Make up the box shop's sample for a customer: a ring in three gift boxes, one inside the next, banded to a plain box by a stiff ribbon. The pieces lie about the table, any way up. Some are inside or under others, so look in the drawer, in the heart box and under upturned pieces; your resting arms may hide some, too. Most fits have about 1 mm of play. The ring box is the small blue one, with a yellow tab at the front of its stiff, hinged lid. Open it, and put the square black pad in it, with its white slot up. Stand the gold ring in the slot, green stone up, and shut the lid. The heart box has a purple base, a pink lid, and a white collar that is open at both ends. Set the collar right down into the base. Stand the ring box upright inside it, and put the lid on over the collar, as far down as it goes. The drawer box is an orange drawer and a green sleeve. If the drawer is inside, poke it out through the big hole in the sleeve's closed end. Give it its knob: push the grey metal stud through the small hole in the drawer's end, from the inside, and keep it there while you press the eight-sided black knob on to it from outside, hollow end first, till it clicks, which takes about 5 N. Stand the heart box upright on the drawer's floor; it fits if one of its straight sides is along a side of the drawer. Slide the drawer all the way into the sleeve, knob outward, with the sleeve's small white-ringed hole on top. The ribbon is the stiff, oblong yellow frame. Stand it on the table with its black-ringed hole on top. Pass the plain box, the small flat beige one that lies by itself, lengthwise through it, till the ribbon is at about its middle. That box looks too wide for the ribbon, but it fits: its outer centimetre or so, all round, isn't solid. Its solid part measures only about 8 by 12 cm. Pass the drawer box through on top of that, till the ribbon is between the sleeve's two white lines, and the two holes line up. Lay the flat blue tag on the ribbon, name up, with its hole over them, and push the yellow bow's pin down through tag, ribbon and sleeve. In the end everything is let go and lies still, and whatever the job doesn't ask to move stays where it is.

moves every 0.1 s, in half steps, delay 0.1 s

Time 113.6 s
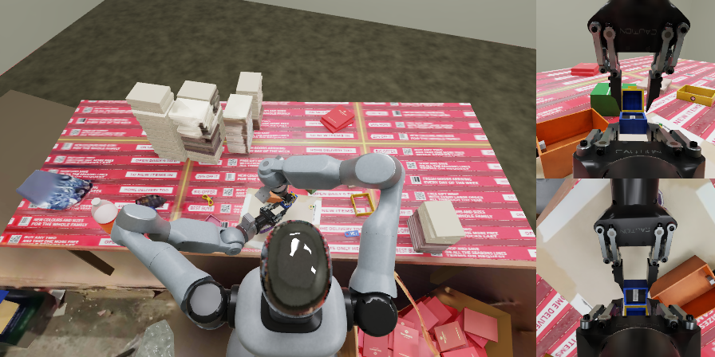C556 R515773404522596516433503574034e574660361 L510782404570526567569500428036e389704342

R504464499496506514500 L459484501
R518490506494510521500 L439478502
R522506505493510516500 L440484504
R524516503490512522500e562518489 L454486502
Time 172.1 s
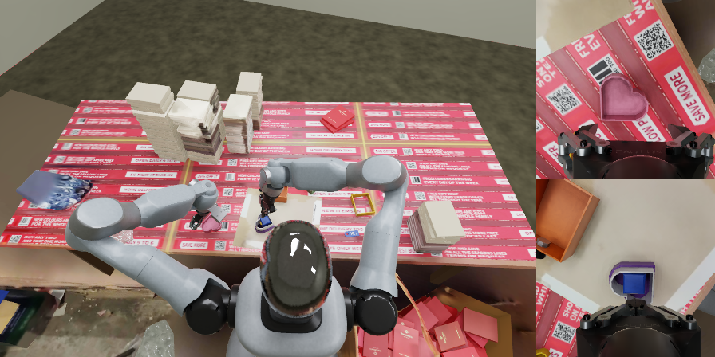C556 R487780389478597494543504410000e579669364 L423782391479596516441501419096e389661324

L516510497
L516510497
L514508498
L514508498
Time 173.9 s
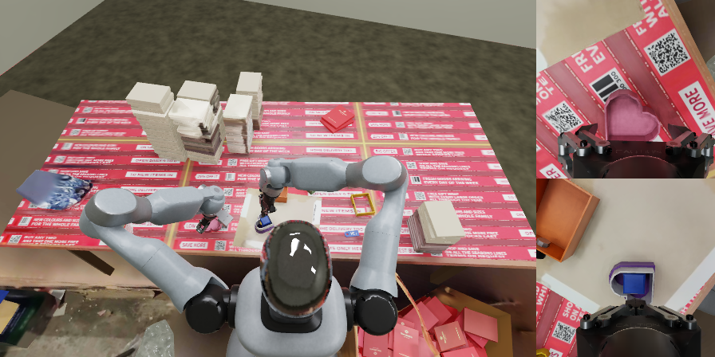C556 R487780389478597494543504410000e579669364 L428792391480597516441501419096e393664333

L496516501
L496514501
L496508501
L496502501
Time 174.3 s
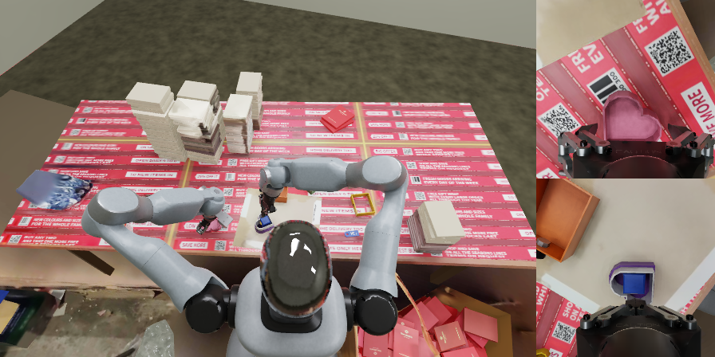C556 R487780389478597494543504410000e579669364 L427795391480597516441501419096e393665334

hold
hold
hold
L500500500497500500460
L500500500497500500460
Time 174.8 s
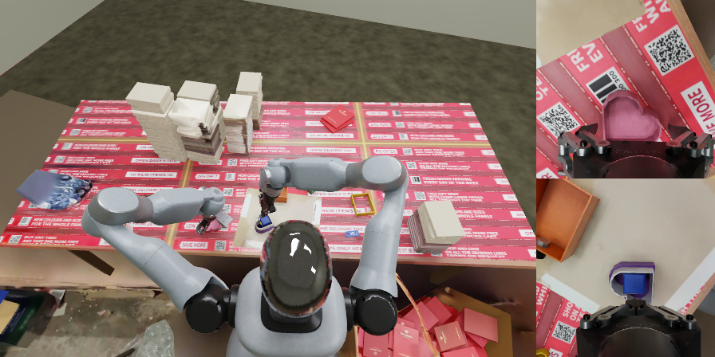C556 R487780389478597494543504410000e579669364 L427795391480597516441501419092e393665334

L501500502500500500460
L502502499500500500460
L502502499500500500460
L499500498500500500460
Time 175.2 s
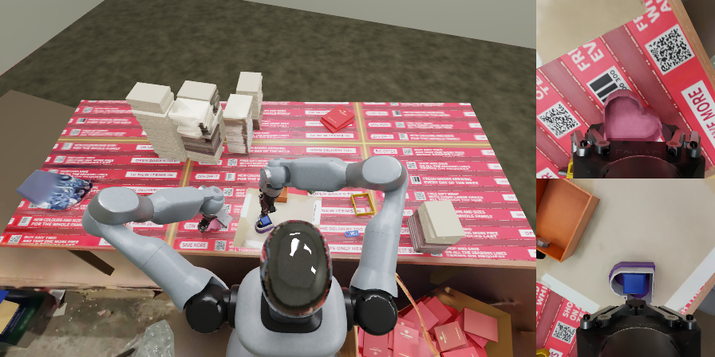C556 R487780389478597494543504410000e579669364 L427795392480597515441500419076e393665335

L499500498
L502500499
L500500497
L500500497
R504498502496502501540 L502502499
R507498505493506504540 L500502500
R514494514486516512540
R521490519480522517540
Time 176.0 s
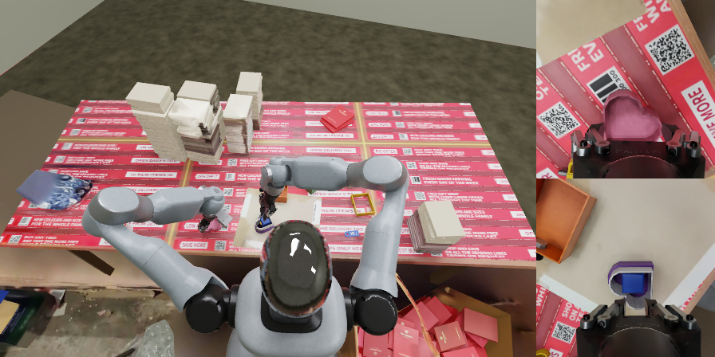C556 R487779389476596490540501409033e581670364 L427795392480597515441500419076e393665335

R525488526477524519540 L500498497
R522486526476524521540 L500496497
R524488525474526519524 L503476500
R524488525474526519511e540528492 L504458502500500497490
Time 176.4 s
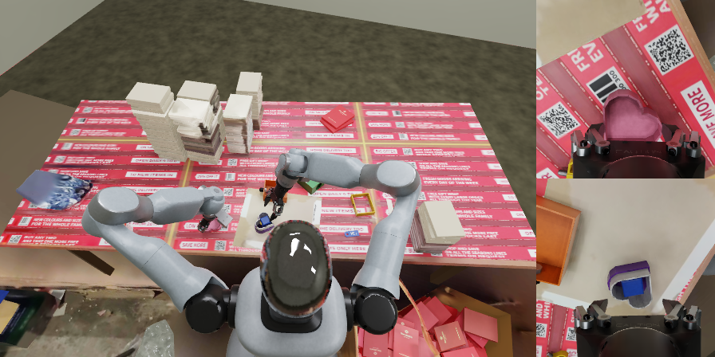C556 R492777393461590479526489404084e591676363 L427794391479597515441500419076e393665334

R524488525477524519500e536526490 L529450509497500487490
R529490528477524517500 L549452514492500478490
R518496519485516510500 L531468518495500485490
R516496518488514510500 L534478521496500483490
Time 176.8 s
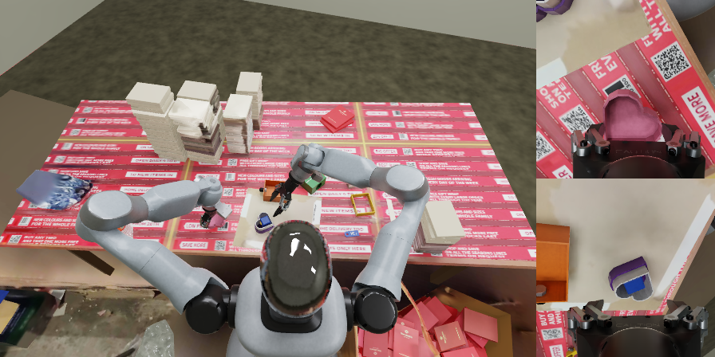C556 R496774397446580472513475404090e599682361 L432786393489599512441503420076e391663330

R516490515483516514500 L557482517491500474490
R520494520485518513500 L548484522495498478490
R518492519485518513500 L548484522492498478490
R517488517482518516500 L561484519489500472490
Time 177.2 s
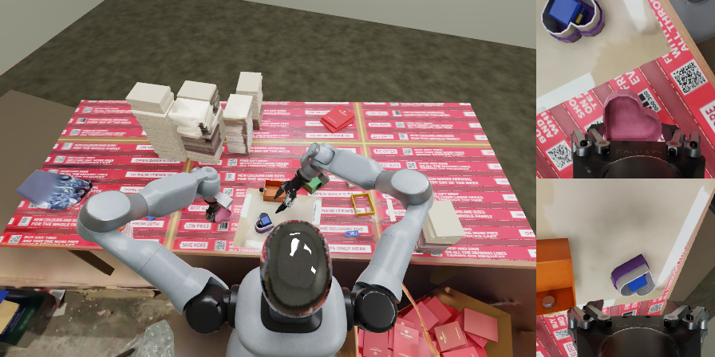C556 R499773399437571470506465406090e603687360 L442783396504600506442507419076e391665331

R518494519485516510500 L546484524495500478490
R517494517483516511500 L549484521493500477490e510504518
R517488517482518516500 L562482521489500472490e514506525
R521496519486516512500 L546484524493498480490
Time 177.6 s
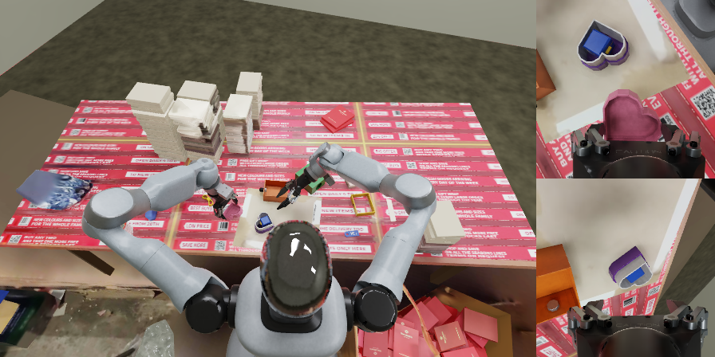C556 R503771403425559469498453412090e607692358 L455780400526597498443513419076e392667335

R520494517483516511500 L546484524492498478490
R517488517480518514500 L561480522489500472490
R521496519485518510500 L547486521493500480490
R520494517485516513500 L548484522493500480490
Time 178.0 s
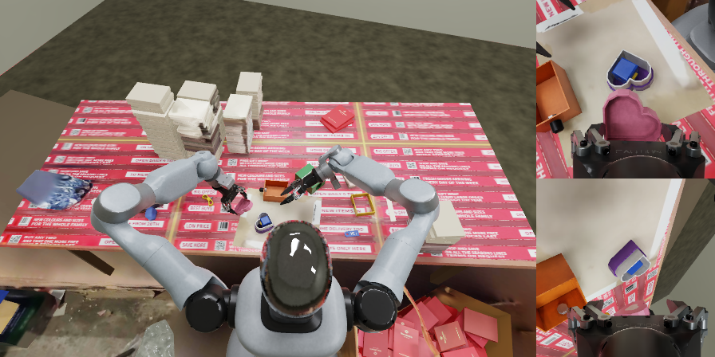C556 R506769405418550471494443418090e611696356 L464778404540592493446517417076e394670339

R518488519482518516500 L562480521489500472490
R521496516485516510500e515510490 L548486519493500477490
R520494514483516511500e514508488 L547486521493500477490
R520490517480518514500 L561480522489500472490
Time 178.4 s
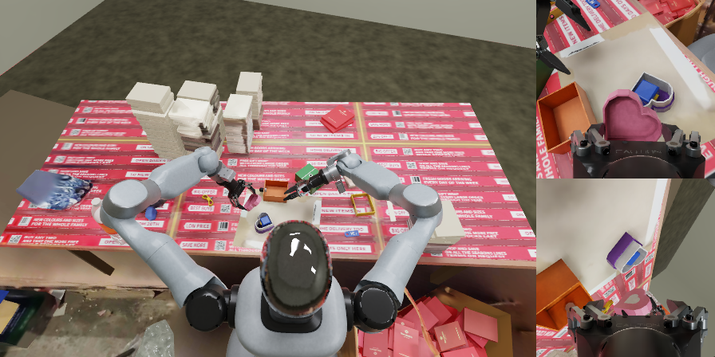C556 R508767408411539476491433426090e614700354 L475776407555583488449521416076e396674344

R521498516485516510500 L549484521492500478490
R520498514485516510500 L548484522493498480490
R520490517480518514500 L559480523491498474490
R520496514483516511500 L550486518492500478490
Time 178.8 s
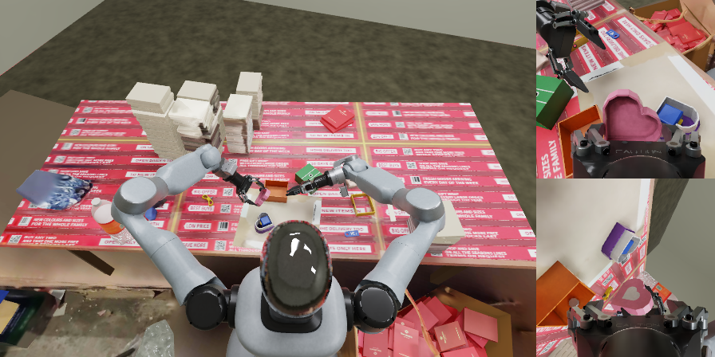C556 R512765411406528482490424436090e616703352 L487773411569570483454524415076e400680350

R520496514485516513500 L547486521492500478490
R520490517483518514500 L559480523491500471490
R519496513485516510500e511498491 L550486518493500477490
R518494511485514510500e506492495 L542488519494500481490
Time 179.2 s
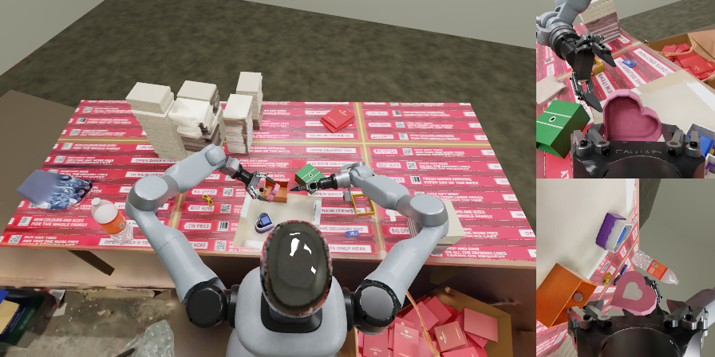C556 R516764414402515492491415448090e620707349 L499770414581554478459526413076e405689356

R515496508487512509500 L544482518493500480490
R515498508487512509500 L540490513493500482490e514550517
R514500507490510506500 L530490514495500485490e508548509
R508500503494506502500 L519490510498500491490
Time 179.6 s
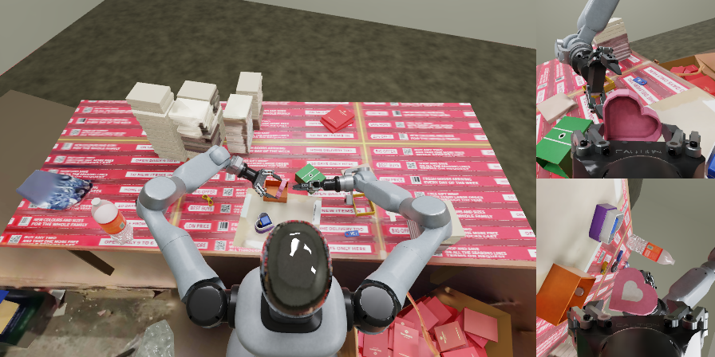C556 R518763416400510498492411456090e621707347 L506768417587544476462527412076e408695360

R508496506492506506500e500490500 L515492508499500493490
R511492509489510509500e500490500 L516492507498500491490
R511500507490508506500 L517496504496500493490
R512496505491508505500 L515494505498500494490e503528503
